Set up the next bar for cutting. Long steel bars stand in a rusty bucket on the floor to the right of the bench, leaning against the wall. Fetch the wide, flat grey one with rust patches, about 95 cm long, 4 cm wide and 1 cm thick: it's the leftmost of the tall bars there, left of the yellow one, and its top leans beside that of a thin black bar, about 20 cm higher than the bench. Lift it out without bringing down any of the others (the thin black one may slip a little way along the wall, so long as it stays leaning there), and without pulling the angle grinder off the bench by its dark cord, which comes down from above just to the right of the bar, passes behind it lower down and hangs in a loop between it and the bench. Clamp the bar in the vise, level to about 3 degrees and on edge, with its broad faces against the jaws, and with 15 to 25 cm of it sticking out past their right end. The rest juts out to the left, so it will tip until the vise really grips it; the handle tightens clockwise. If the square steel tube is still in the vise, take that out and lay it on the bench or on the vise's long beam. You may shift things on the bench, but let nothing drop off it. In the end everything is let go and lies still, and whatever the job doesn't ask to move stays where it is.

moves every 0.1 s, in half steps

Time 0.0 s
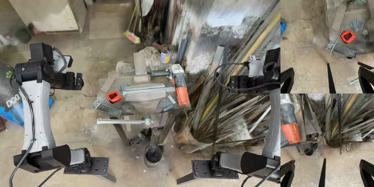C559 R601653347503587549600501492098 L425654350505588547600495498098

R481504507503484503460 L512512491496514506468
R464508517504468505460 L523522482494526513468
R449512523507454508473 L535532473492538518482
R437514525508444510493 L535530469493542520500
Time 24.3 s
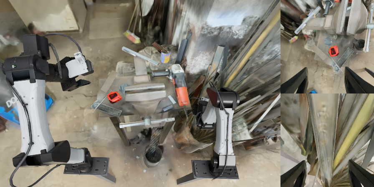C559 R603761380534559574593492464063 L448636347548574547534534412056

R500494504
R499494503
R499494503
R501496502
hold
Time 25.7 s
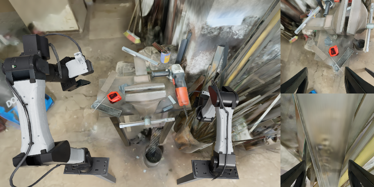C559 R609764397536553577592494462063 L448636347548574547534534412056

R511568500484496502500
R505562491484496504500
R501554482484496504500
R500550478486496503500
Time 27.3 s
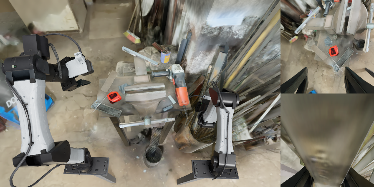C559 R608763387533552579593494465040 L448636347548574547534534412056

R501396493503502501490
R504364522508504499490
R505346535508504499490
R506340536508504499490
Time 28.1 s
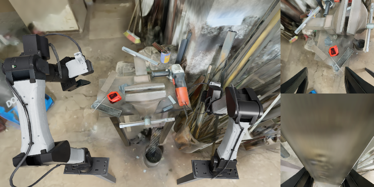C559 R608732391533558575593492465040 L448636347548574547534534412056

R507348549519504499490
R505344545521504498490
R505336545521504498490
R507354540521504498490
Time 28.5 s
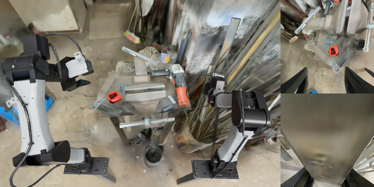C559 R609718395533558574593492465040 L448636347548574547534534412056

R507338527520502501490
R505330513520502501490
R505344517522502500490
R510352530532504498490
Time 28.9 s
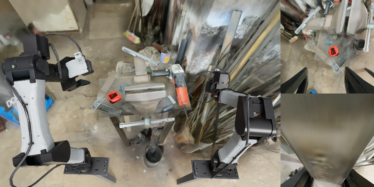C559 R607712391530566569594491468040 L448636347548574547534534412056

R511362543539504495490
R512338525538502498490
R513338527540502497490
R515338531542504496490
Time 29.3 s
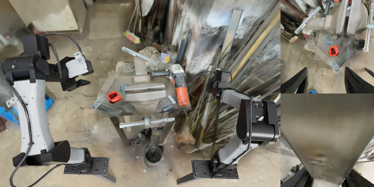C559 R607710388528569567595491469040 L448636347548574547534534412056

R516348545545504495490
R516362550545504493490
R515336526541502494490
R514338525539502495490
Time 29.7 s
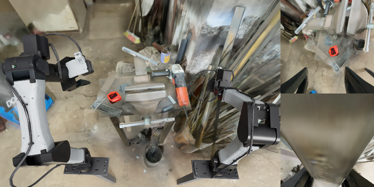C559 R607705388528569567595492469040 L448636347548574547534534412056

R515346526539502495490
R510342504535498497490
R507342474523494499490
R505332442515492500490
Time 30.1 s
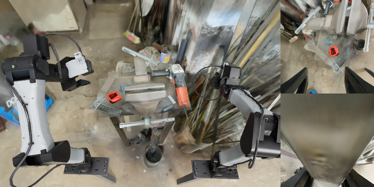C559 R608692384526567570595495469040 L448636347548574547534534412056

R505354459516494498490
R503354458516492498490
R498358453513488499490
R497352434507486501490
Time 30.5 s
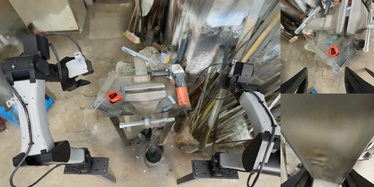C559 R608678375522570568596497472040 L448636347548574547534534412056

R497340422507486501490
R496370446511490500490
R493376445511488500490
R493414466510490498490
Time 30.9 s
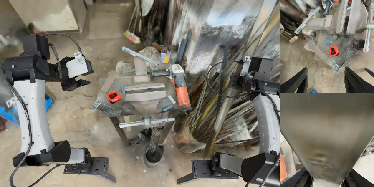C559 R608663364518572567597498476040 L448636347548574547534534412056

R494436479510492498490
R493448494514494497490
R497448503517496495490
R500442511522496496490
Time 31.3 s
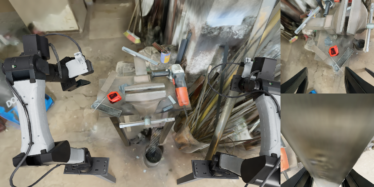C559 R607663361516576563597498477040 L448636347548574547534534412056

R502438516526496494490
R502440516526498494490
R504448516522500496490
R504464516516500496490
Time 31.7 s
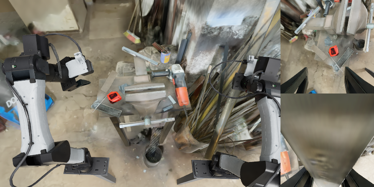C559 R607657361516570570598498478040 L448636347548574547534534412056

R504484516508500499490
R504500509
R501510504
R500512500
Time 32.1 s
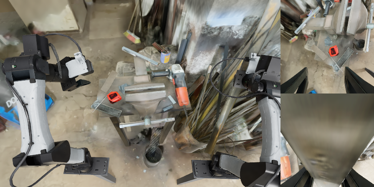C559 R608654363517567572598499479040 L448636347548574547534534412056

R500512500
R500512500
R500512500
R500510500
R500508500
R499508498
R499504498
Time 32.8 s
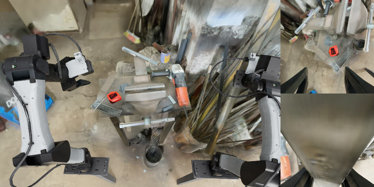C559 R608655363517568572598499479040 L448636347548574547534534412056

R499504498
R499504498
R499504498
R499504498
R499504498
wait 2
R482480492498496512490
R462456485498490522490
R455444484498488527490
R444430479501488534490
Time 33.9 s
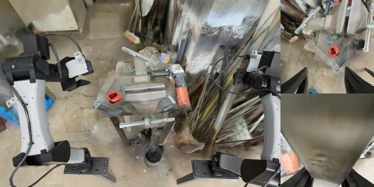C559 R604650362509570571598505482040 L448636347548574547534534412056

R437430478500490539490
R439446477495490536490
R430452476493492542490
R422458473492494544490
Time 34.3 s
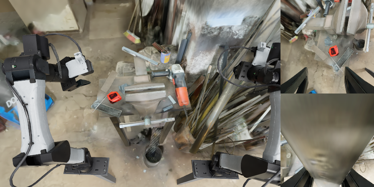C559 R598638360497569573597519485040 L448636347548574547534534412056

R423464475492496544490
R416460473495498547490
R413456477496502549490
R419458481497504546490
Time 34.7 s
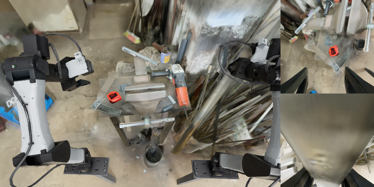C559 R587631357486567573593535486040 L448636347548574547534534412056

R417454481496504549490
R417452481497506551490
R424456483495506547490
R417460486496506549490
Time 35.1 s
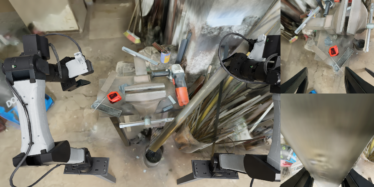C559 R577624355476563574585551484040 L448636347548574547534534412056

R409462489497506551490
R420470493497506546490
R417476503503508544490
R417476514509512544490
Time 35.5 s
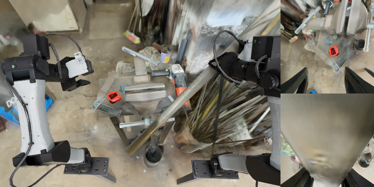C559 R564624353465561571575563482040 L448636347548574547534534412056

R422478520512514540490
R419480524514512540490
R421482528518514540490
R415484530520514539490
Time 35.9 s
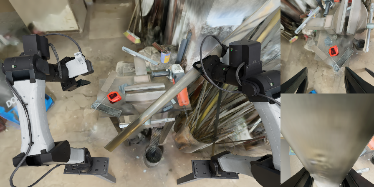C559 R551629355460558571568571480040 L448636347548574547534534412056

R439472525520512535490
R439464525521512537490
R434464524524512538490
R422472525525512540490
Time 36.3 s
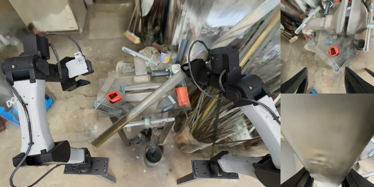C559 R541634357458555573563575479040 L448636347548574547534534412056

R437464521523508536490
R436464517522506539490
R432464519523506540490
R420472521522508543490
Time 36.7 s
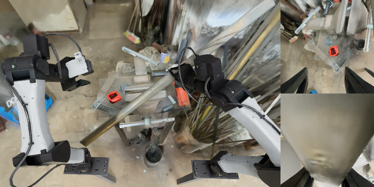C559 R531640357455551573558579481040 L448636347548574547534534412056

R436464517520506539490
R430464519519506542490
R423466522519506542490
R413474524520506544490
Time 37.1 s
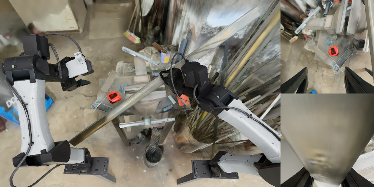C559 R521645357451547574553583483040 L448636347548574547534534412056

R428468520518506540490
R427466516520504544490
R424458515521504548490
R413454515525506550490
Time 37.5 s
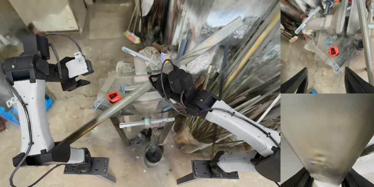C559 R510652357447543573549586485040 L448636347548574547534534412056

R404452513525504557490
R402448507528504560490
R412438505526504561490
R413428503530504563490
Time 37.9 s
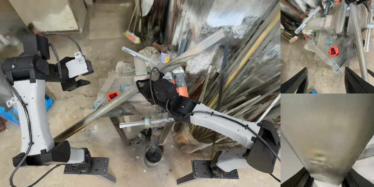C559 R496660357442535573543590490040 L448636347548574547534534412056

R412418501531504567490
R423412501532506569490
R421412497531504572490
R425410496528504571490
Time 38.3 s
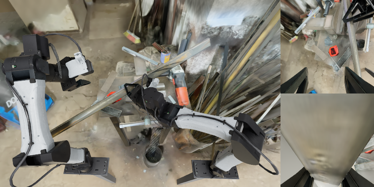C559 R482664355437522574532595499040 L448636347548574547534534412056

R431408495528504571490
R455402496523504564490
R466392496521504563490
R473382498521504563490
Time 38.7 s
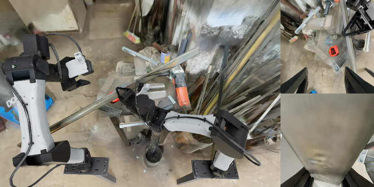C559 R473668354434514574525597504040 L448636347548574547534534412056

R473380498522506565490
R473382496520504561490
R476380494519504559490
R481374495517502558490
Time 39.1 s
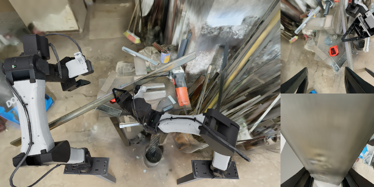C559 R469670354434509574520598507040 L448636347548574547534534412056

R483370496517502558490
R485370495517502558490
R485374495517502558490
R489378494516502556490
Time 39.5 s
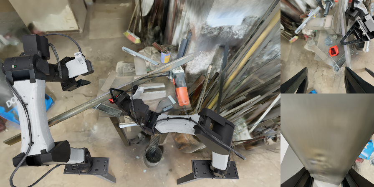C559 R466669354433504574515598509040 L448636347548574547534534412056

R495380493515502552490
R500380496513502549490
R503380497513502549490
R505380496513502549490
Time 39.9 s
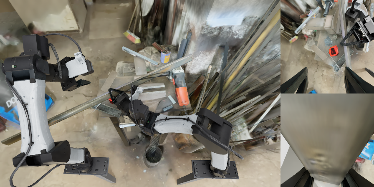C559 R465669354433502574514599510040 L448636347548574547534534412056

R505380496513502549490
R505386496512502547490
R507400495510502541490
R509420494510500535490
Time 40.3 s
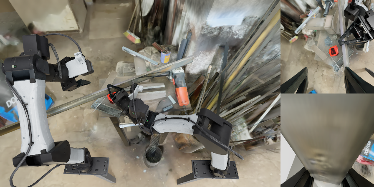C559 R464660354434492575502599512040 L448636347548574547534534412056

R509444494508500525490
R509462494506500515490
R507474495506500509490
R505482496
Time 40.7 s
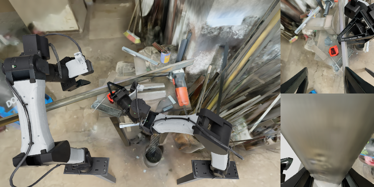C559 R465656354436487575495599513040 L448636347548574547534534412056

R503484497
R503486497
R503486497
R503486497
R503486497
R503486497
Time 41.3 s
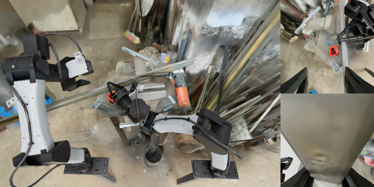C559 R465656354435486575496599514040 L448636347548574547534534412056

R504486499
R506486498
R506486498
R506488498
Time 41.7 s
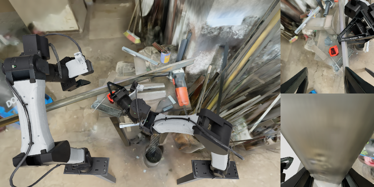C559 R465655354436486575496599515040 L448636347548574547534534412056

R504490499
R502494499
R502498499
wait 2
L511528496487500494500
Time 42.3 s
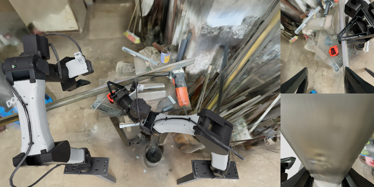C559 R465654354436485575495599515040 L448636347548574547534534412056

L521558494475500491500
L526566494470500489500
L528564495471498486500
L528554495475498486500
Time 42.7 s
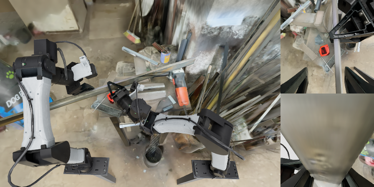C559 R465655354436486575495599515040 L450646346551578536536519408056

R502494499 L528554495475498486500
R500492500 L526536496482500488500
R500492500 L526528496487500488500
R500492500 L525524497487500488500
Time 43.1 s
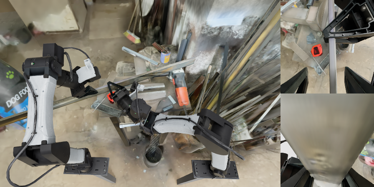C559 R465655353436486575495599515040 L452653345553580528537509407056

R500492500 L525526497485500489500
R500492500 L522522496487500488500
R500492500 L523522497487500488500
R500492500 L520520496489500489500
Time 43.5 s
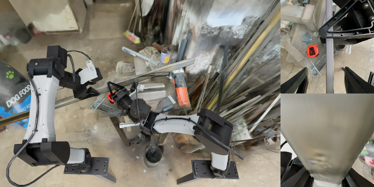C559 R465655353436486575495599515040 L453656345554580525537503407056

R500492500 L520518496490500491500
R502492499 L520518496489502489500
R502492499 L520516496489502489500
R500492500 L518512497490502491460
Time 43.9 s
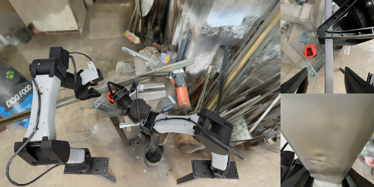C559 R465655353436486575495599515040 L454658345556580522537500407047

R502492499 L517508495493500492460
R500492500 L516506496493500494462
R500492500 L513504499496500495483
R499492498 L510504503499500496490
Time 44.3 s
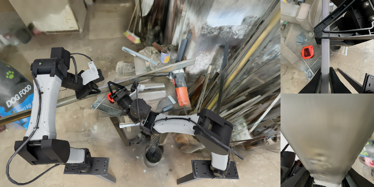C559 R466655354436486576496599515040 L455659344557580520537497407011

R499492498 L510504503499500496490
R499492498 L510504503499500496490
R499492496 L509504501
R498490494 L506502500
R498490494 L506502498
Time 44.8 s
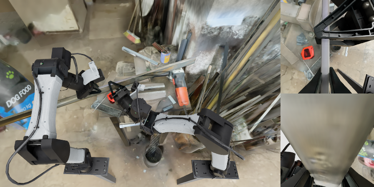C559 R466656355437486576496599514040 L456659345557579521538497408011

R495488493501496504490 L506500498
R495488493501496504490 L506500498
R495488493502496506490 L505500496
R495488493502496506490 L503498497
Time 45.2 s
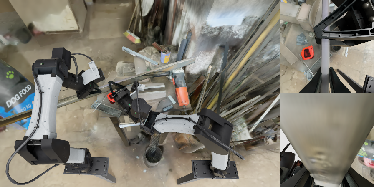C559 R466656355437487576496599514040 L456659345557579521538496408011

R495488493502496506490 L503498497
R495486493502496506490 L503498497
R497486493502496506490 L503498497
R497488493502496506490 L503498497
R497488493502496506490 L503498497
R497488493502496506490 L503498497
R497488493502496506532 L503498497
R498488494502496506532 L503498497
R498488494503496503528 L503498497
R496514500503500490500 L500496500
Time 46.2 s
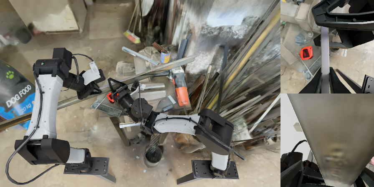C559 R467652354437482575489598514072 L456660344558579520538495408010

R496514500502500488500
R496514500502500488500 L500496500
R496514500503500490500
R496522500503500490500
R496530501501500491500
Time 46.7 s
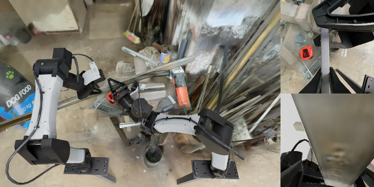C559 R466652354436482575490598515072 L456660344558579520538495408010

R516536481499502492500
R537540457499502492500
R554546442499502492500
R563556438499508486494 L493496514507498501490
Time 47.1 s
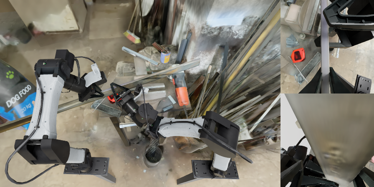C559 R471652346434479572488598517071 L460659339562577512533488407010

R568568443498514479494 L480498532516494507490
R558570462497516477500 L473502539518492512491
R560588483498528462500 L475504529513492512490
R558650511493540438500 L493500505
